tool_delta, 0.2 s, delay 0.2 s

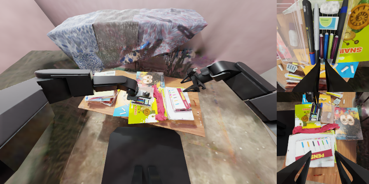R 266 405 276, -58 81 4, 7 0 100, 63. L -49 521 259, 2 100 7, -18 7 -98, 12. Base. Camera 572, -3 86 51, 100 4 0

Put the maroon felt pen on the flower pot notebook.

R500500500500500500499 L500498502500500500500 B500500500
